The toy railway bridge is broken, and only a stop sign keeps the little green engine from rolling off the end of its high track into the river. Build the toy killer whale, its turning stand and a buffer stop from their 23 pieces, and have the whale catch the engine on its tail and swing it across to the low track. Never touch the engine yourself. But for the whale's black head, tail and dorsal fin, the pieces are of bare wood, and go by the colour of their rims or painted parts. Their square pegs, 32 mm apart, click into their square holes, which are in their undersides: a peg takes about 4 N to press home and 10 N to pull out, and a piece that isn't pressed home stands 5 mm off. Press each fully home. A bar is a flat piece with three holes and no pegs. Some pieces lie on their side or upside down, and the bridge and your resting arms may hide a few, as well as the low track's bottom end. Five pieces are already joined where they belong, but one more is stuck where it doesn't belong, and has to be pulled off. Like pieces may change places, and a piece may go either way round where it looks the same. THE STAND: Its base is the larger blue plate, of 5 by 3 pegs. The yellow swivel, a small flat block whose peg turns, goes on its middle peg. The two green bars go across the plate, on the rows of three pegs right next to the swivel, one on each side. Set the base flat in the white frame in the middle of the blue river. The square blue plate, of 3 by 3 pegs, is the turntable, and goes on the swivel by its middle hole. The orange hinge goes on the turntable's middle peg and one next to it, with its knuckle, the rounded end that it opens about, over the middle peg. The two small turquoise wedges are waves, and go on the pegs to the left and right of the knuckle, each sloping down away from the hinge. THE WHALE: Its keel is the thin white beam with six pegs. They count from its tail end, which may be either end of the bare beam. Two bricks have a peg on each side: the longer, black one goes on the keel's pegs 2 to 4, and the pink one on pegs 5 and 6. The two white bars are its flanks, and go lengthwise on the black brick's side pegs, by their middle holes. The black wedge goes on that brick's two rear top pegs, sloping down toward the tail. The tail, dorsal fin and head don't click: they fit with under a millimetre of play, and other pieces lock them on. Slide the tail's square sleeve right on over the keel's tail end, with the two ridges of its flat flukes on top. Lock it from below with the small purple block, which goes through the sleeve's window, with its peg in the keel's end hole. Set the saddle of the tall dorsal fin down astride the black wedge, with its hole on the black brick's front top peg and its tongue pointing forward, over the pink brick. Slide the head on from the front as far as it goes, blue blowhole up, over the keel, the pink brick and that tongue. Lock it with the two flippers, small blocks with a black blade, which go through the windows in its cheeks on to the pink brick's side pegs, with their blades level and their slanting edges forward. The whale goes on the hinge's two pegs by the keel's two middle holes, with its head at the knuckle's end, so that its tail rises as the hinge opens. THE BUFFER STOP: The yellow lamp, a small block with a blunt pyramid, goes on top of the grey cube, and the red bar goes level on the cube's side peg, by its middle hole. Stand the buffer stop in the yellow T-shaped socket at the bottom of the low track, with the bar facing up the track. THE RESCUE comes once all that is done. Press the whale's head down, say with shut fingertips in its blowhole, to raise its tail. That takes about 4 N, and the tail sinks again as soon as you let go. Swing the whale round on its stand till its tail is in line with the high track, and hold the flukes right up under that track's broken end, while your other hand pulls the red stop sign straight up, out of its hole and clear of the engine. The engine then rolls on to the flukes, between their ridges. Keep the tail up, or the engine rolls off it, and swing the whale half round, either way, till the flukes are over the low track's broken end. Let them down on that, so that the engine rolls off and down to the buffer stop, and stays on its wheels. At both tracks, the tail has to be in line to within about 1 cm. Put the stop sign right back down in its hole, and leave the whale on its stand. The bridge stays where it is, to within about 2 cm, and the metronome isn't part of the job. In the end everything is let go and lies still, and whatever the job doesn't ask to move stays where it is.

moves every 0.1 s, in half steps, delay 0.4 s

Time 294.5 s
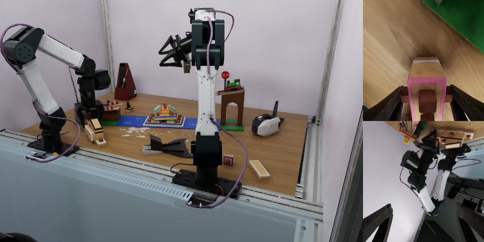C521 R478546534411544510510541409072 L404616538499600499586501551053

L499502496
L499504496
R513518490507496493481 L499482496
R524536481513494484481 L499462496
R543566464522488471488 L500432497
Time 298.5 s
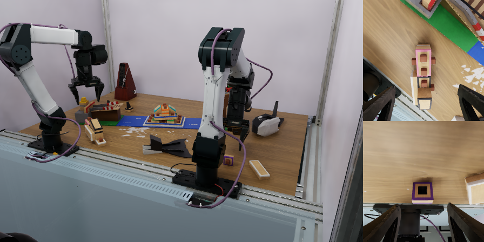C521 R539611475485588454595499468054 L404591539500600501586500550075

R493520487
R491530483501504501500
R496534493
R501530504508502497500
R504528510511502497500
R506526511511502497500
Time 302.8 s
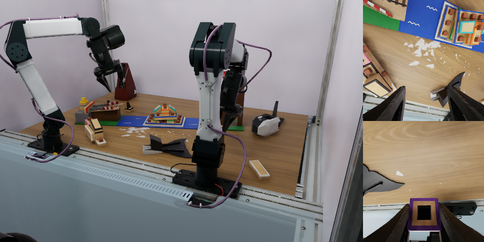C521 R529598486475595484578510438030 L437575537532594515593466512050

R435414632538566570490 L668398502543560439500
R432408638535558579490 L660398499539552443500
R428398642529546587490 L643412497533542452500
R425392645524534593490 L630424496528534457500
R427392641517520589490 L606448494521524467500
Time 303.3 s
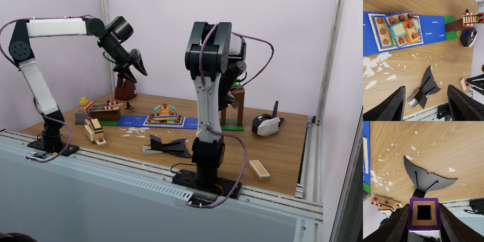C521 R518588500454587518535537414030 L462565538563576515577442473050

R431394637514510583490 L588464496515516473500
R439398620512502568490 L559468496512510479500
R446402607511498555490 L540464497511508480500
R457414587512496539490 L527458495510506481500
R463426573512496528490 L523456497510506481500
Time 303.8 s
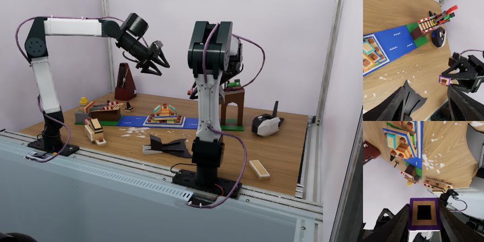C521 R506575521429557541491550414030 L484559539578562510558435451050

R475446548510496518490 L521458495508506483500
R483458534510496513490 L521458495508506483500
R490468524510496510490 L518462496507506484500
R492474520510494507490 L513472496506504489500
R493476518510494507490 L507484498503502494500
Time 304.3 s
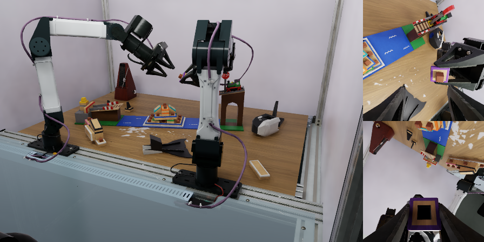C521 R498565536418537543477547415030 L487559539579561509556435450050

R493478518511494506490 L501494499
R492482514510494504490
R493486507509496503490
R496490504 L497502500
R500496503 L497504500
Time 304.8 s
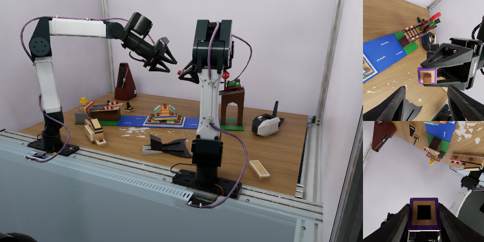C521 R498562539417535543475546415030 L490555538583555509551433446050

L497504500
L497504500
L497502500
hold
hold
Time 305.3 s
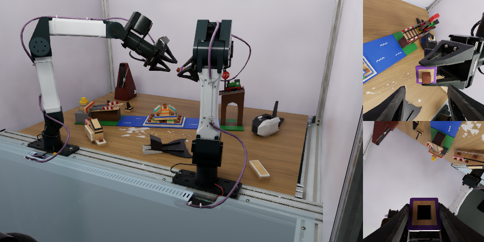C521 R496560540415531543476550417031 L490554538583555509550433446050

L497504500
L508506500
L520512500501500501500
L530518501
L535524504
L533524509
L530518512
L527508512503496497500
L527504512504496496500
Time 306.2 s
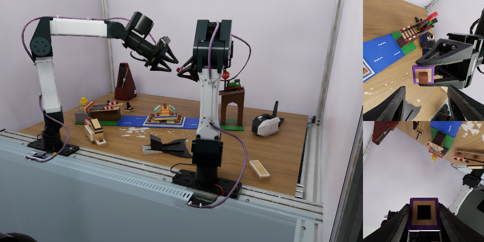C521 R496560540415531543476550417031 L492555537583555508550433445050

L524506512504496496500
L524508512503494497500
L524510512503494497500
L523510511
L517508511
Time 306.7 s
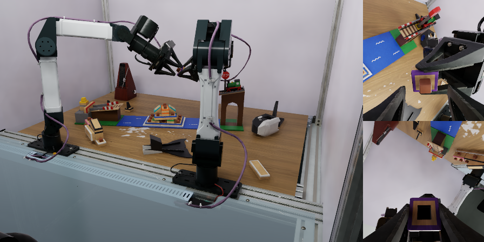C521 R496560540415531543476550417031 L495558537583556507550433445050

L514504511
L511502511
L511502511
L510502510
L509504508
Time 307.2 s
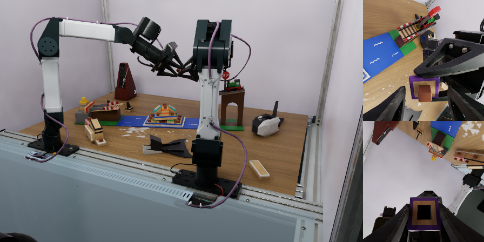C521 R496560540415531543476550417031 L498559537583556507550433444050

L506502506
L503500503
hold
hold
hold
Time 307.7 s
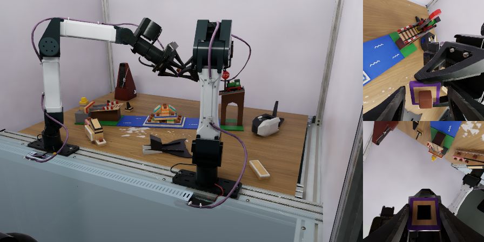C521 R496560540415531543476550416031 L499560538583555509550433445050

hold
L500502500499502501469
L500502500499502501469
L500502500499502501480
L500498497500502500489
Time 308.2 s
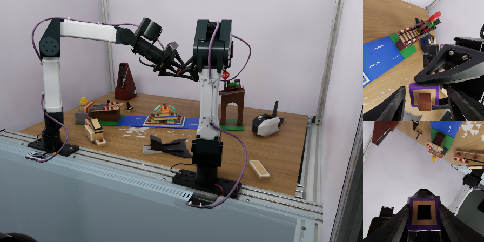C521 R496560540415531543476549416031 L499559539583554510550433445050

L500498497500502500489
L500498497499502499489
R499500499500500500514
R499500499500500500510
R499500499500500500508 L500500494
hold
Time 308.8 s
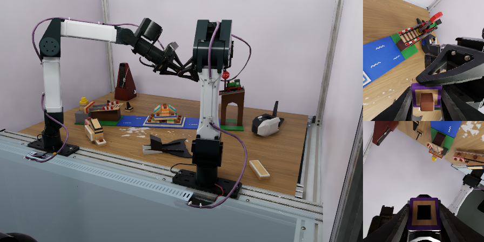C521 R497560540415531543476549416031 L499560539583555511551434445031

hold
hold
hold
R508496494
R518492490
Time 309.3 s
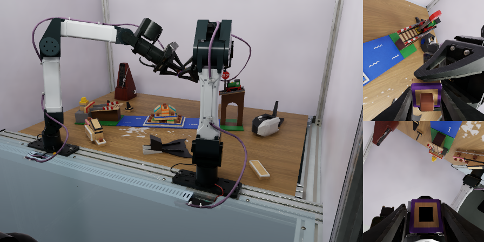C521 R497560540415532543476549416040 L499560538583555509550433445030

R527488484
R534482483
R537476483
R534478480
R532478476501494504500 L497502500
R534478471500494506500 L497502500
R535466464502494507500
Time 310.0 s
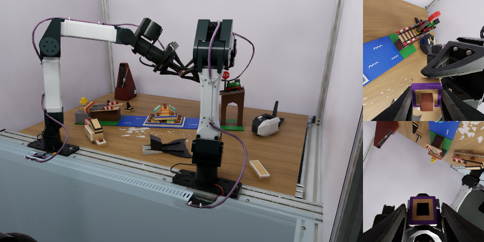C521 R499560539416533543476548416040 L499559538584554509550433445030

R533456457502494507500 L497504500
R525452454502494510500 L493480499
R516450455502494510500 L490456499
R505464463500494511500 L484416496
R498474476500496511500 L482378493
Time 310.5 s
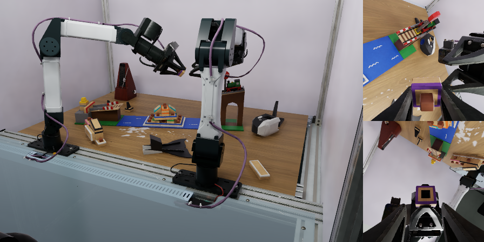C521 R508557536418535544476550416040 L499559538584554509550433445030

R496482487500496511500 L472348489
R497484494502498510500 L460350486499500507490
R497484497502498510500 L432378478495500517490
R499484499503500508500 L409410473492498526490
R500484500503500508500 L371486461486496543490
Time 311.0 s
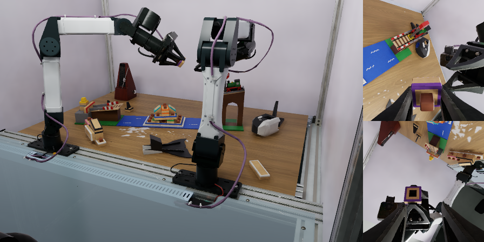C521 R512552530417535543478550416040 L499546538585551510547432444030

R500490500503500506500 L350540454482496553490
R501492501 L358620459480494564490
L369656465481492565490
L399678477484490565490
L431680488488490564490
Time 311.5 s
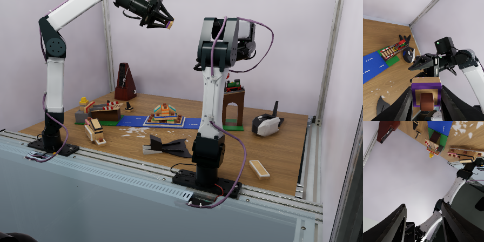C521 R511550530416533542478550416040 L489514535588546511543430443030

L458678498489490562490
L469682500491490564490
L473682502492490562490
L477686506494490564490
L480690506495490562490
